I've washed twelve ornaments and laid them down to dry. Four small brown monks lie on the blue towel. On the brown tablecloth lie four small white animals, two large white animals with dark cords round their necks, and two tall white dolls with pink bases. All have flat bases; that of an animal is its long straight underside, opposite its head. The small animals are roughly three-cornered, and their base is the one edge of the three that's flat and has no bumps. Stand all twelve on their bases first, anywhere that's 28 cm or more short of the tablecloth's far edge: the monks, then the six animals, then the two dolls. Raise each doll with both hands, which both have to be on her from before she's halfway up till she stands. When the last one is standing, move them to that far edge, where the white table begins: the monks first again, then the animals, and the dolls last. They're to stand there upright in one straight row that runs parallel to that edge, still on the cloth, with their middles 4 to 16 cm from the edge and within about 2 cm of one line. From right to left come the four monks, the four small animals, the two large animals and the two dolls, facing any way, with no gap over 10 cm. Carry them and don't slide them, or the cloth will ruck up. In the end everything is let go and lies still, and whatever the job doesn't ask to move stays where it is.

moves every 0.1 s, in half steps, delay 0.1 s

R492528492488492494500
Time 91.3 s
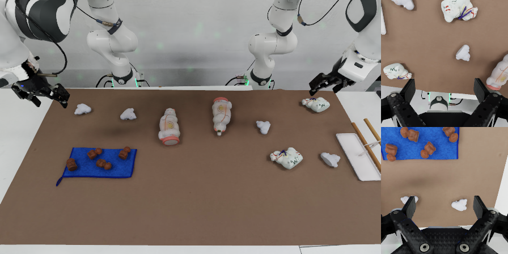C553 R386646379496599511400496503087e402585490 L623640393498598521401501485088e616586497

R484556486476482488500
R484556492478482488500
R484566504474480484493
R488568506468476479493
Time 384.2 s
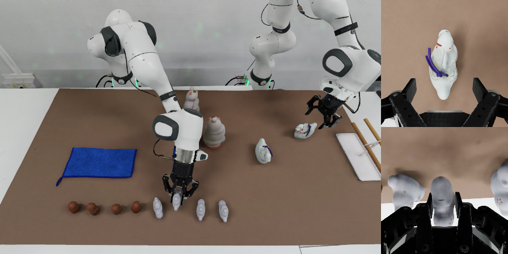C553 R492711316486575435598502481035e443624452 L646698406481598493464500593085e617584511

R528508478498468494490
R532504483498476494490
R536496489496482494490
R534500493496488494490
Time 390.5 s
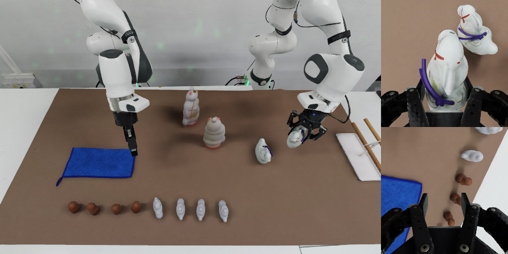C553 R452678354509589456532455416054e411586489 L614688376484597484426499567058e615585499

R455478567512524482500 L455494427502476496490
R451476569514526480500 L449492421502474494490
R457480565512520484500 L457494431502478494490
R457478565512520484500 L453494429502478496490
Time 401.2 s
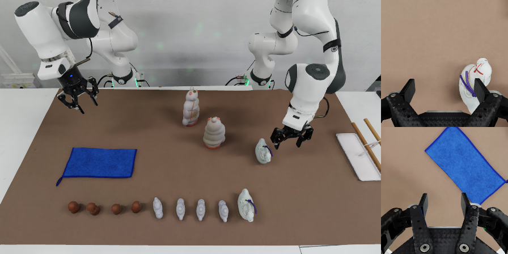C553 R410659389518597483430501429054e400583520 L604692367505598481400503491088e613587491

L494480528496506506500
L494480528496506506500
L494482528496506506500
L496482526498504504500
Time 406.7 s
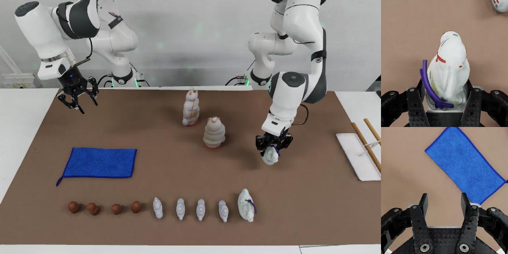C553 R410659389519597483430501429054e400583520 L587699362503597477400502493057e610590484

L486516402506508504490
L486514392506508504490
L488510408506508504490
L488510404504508504490
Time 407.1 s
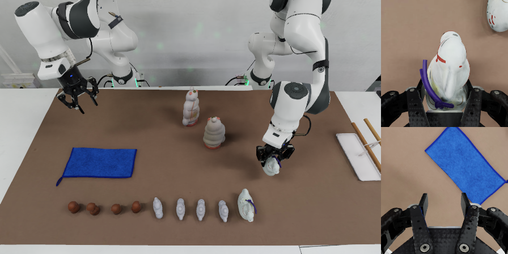C553 R410659389519597483430501429054e400583520 L586701351503597478400501494057e609595474

L488510402504508504490
L488510394504508504490
L489508412504508502490
L490514408504508502490
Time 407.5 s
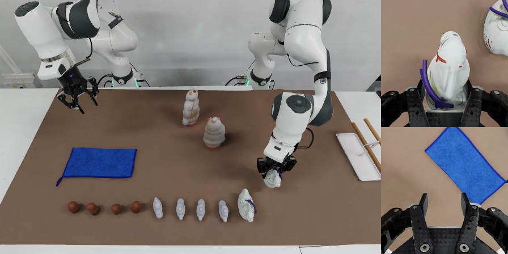C553 R410659389519597483430501429054e400583520 L585702339502597477400501495057e608601464

L490520404504510502490
L488522398504510502490
L489520412504508502490
L489526420504508504490
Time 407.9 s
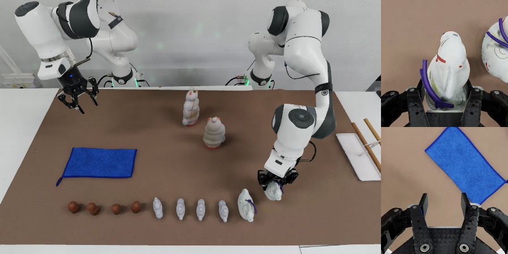C553 R410659389519597483430501429054e400583520 L584705328502597478400501496057e607609455

L491526430504508504490
L491524438504508502490
L491520446504506502490
L491520460504506502490
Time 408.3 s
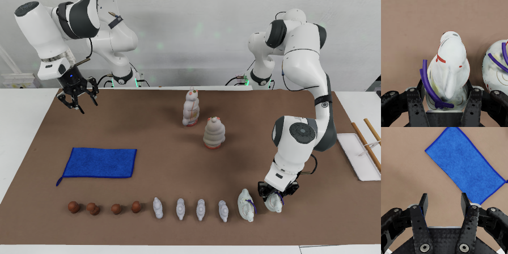C553 R410659389519597483430501429054e400583520 L584709319502598478400501497057e606618448

L494520472502506502490
L496518482502506502490
L500516486502506502490
L500514486502506502490
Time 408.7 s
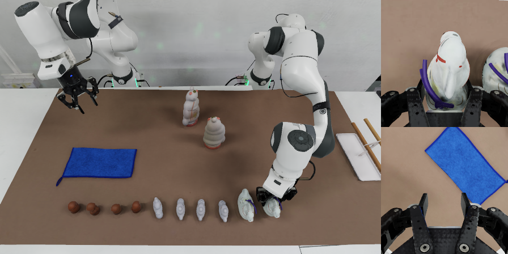C553 R410659389519597483430501429054e400583520 L583713317502598479400501497057e605622445

L500510486500506502490
L498512486500506502490
L498512486500506502490
L500510486500506502490
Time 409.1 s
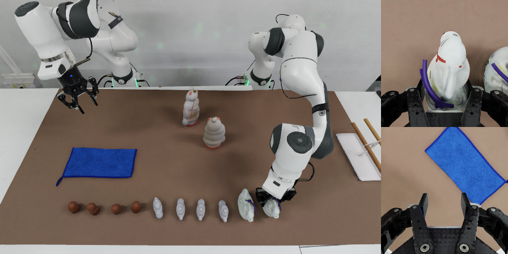C553 R410659389519597483430501429054e400583520 L583715317502598480400501497057e605623445

L500506486500506502490
L500504486500506502490
L500504486500506502490
L500504486500506502490
L500504486500506502490
L500504486
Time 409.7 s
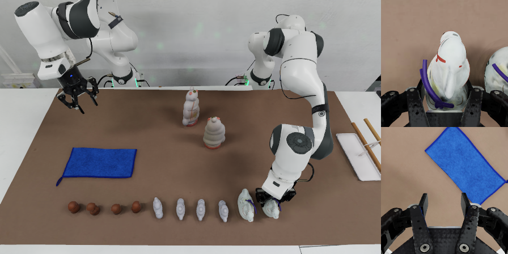C553 R410659389519597483430501429054e400583520 L583715317502598479400502498057e605623444

L498504490
L498504496
L498504500
L498504504
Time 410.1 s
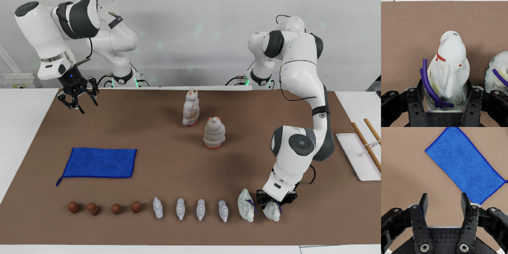C553 R410659389519597483430501429054e400583520 L583715315501598479400501500057e605625443

L498504506
L498504506
L498504506
L498504506
L498504506
L498504506
L498502506502500500519
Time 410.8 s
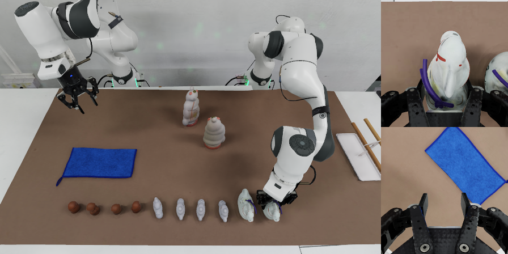C553 R410659389519597483430501429054e400583520 L583715315501598479400501500057e605625443

L498500506502500500519
L498498504502500500519
L500494502500500500514
L502468500
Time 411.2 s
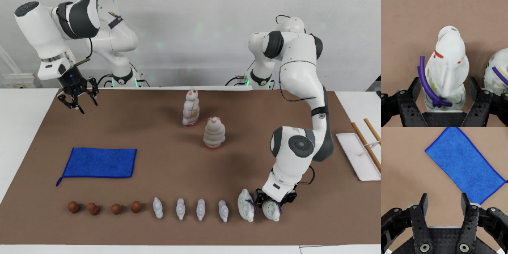C553 R410659389519597483430501429054e400583520 L582716316500598481400500500075e605625443

L506446500
L506412508
L506382516
L495358538498510500500
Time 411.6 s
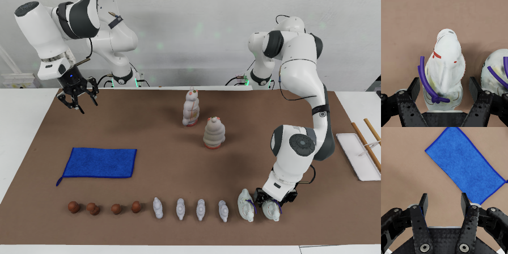C553 R410659389519597483430501429054e400583520 L582712316500598481400500499076e605624444

L487344556500520500500
L473364578502534500500
L462390593504544500500
L458424599504548500500
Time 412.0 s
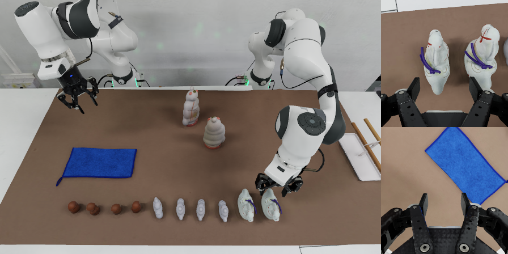C553 R410659389519597483430501429054e400583520 L578693321498598482401500511076e605615450

L460446599502550500500
L479466576500536500500
L481470576500536500500
L475468578500542500500
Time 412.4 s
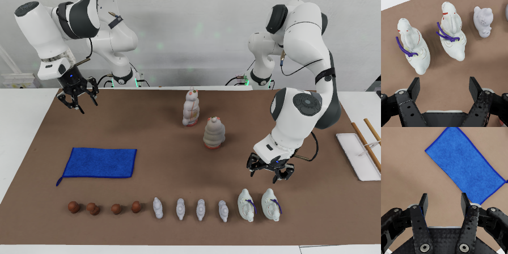C553 R410659389519597483430501429054e400583520 L569686332493599486406498534076e605607457

L467464585498548502500
L462460593498552502500
L462456597496552502500
L464456597496552502500
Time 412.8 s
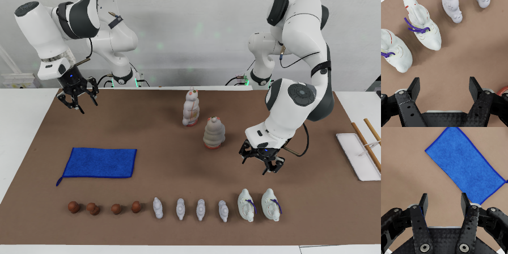C553 R410659389519597483430501429054e400583520 L561683342487599489417495556076e606602463

L466458599496552502500
L466460597494552502500
L466462597494552502500
L468462597492552502500
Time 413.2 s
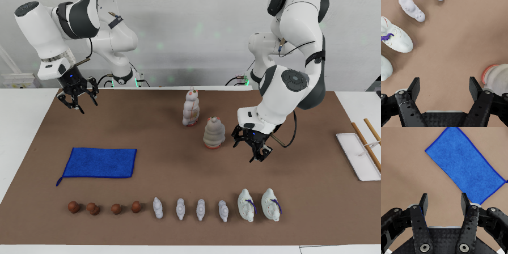C553 R410659389519597483430501429054e400583520 L552679354481598494437493577076e606597470

L468462595492552502500
L470464596490552504500
L470464594490550504500
L470466594490550504500
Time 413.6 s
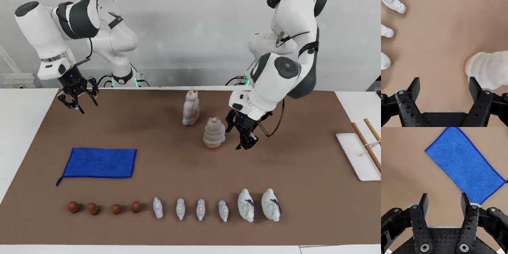C553 R410659389519597483430501429054e400583520 L543674366475597498461492592076e606593477

L489474570490534500500
L491476564490530500500
L493478560490530500500
L491480560490530502500
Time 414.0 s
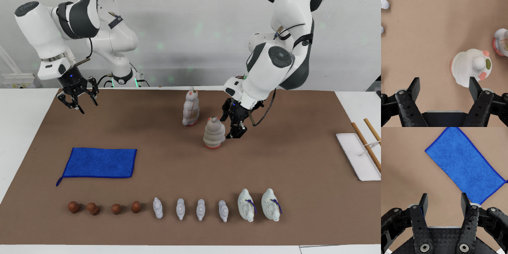C553 R410659389519597483430501429054e400583520 L537671376472596501482493598076e606590483

L499484546490520500500
L503486542490516498500
L505486538490514498500
L503486536492514500500
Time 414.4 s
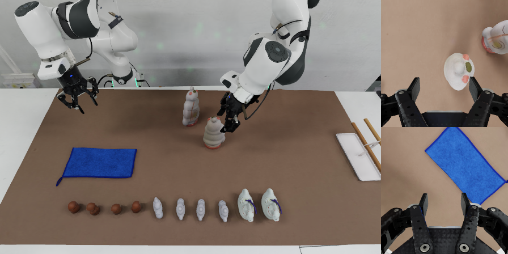C553 R410659389519597483430501429054e400583520 L534669381470595503494495600076e605589486

L505486534492512498500
L507488532492512498500
L507488530492510498500
L507490530492510498500
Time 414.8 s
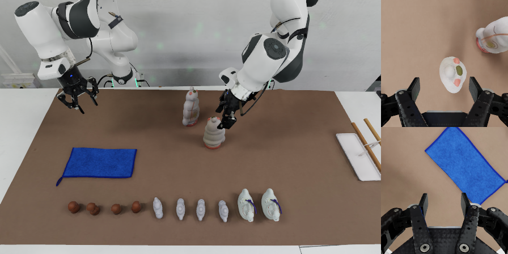C553 R410659389519597483430501429054e400583520 L532668384468595504502496600076e605589488

L507490530492510498500
L510490526492506496500
L514492522492502496500
L516492518494500496500
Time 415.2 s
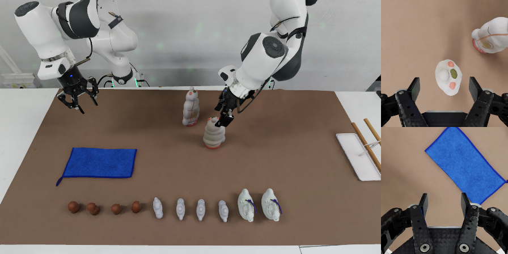C553 R410659389519597483430501429054e400583520 L530667386467594505506497600076e605588489

L516494516494500496500
L516494514494500496500
L518494514494500496500
L516494512494500496500
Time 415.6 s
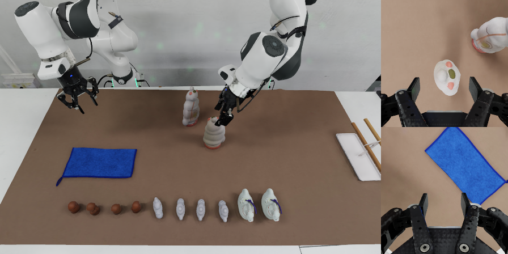C553 R410659389519597483430501429054e400583520 L530667387468594505507497600076e605588490

L514496508494498496500
L510498502
L506502496
L502504494
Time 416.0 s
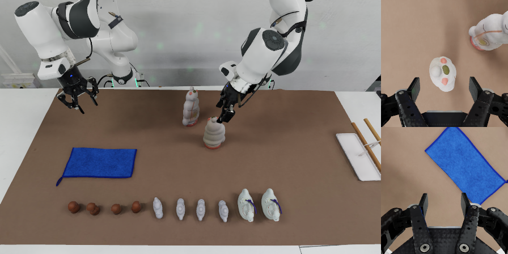C553 R410659389519597483430501429054e400583520 L532666389469595503507499600076e605587494

L498504492
L498504492
L498502494
L498502494
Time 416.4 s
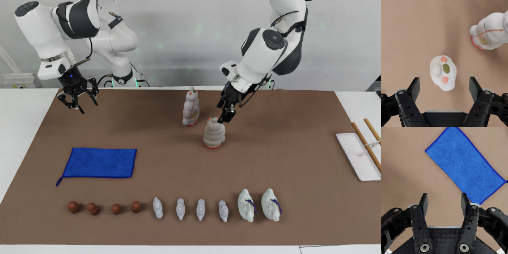C553 R410659389519597483430501429054e400583520 L533666389469595502506500600076e605587495

L498502494
L498502494
L496502494
L496502496
L496500496
L496498496
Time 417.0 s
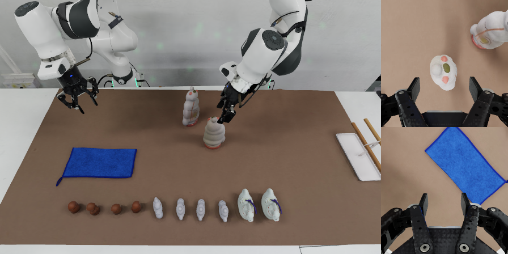C553 R410659389519597483430501429054e400583520 L533667389470595502506500600076e605587494

L496498496
L496498498
hold
hold
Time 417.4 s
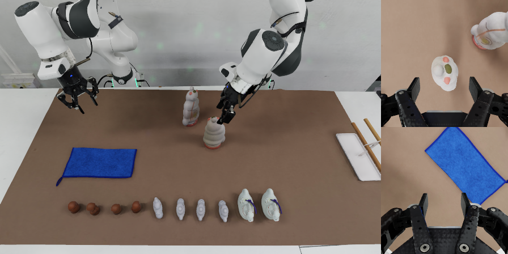C553 R410659389519597483430501429054e400583520 L532667388469595502507500600076e605587494

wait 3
L492526504502504500500
L482552504502508500500
L476570504500510500500
L474578502500510500500
